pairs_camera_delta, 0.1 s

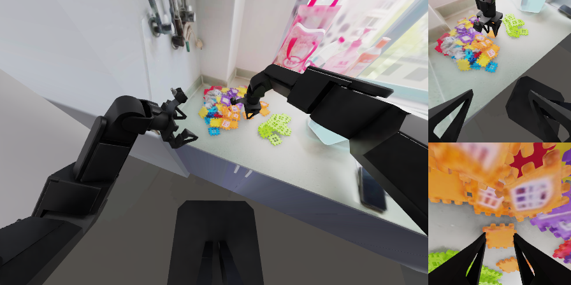R 180 -152 640, -1 50 87, -3 -87 50, 47. L -87 -53 409, 62 8 78, 47 76 -45, 99. Base. Camera 486, 1 -51 -86

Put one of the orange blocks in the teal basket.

R: position x=+1 y=+2 z=+0 rotation rx=-0.1 ry=+0.0 rz=-0.1 grip=-3 | L: position x=+0 y=+0 z=+0 | base forward=+0 left=+0 turn_left=+0.0
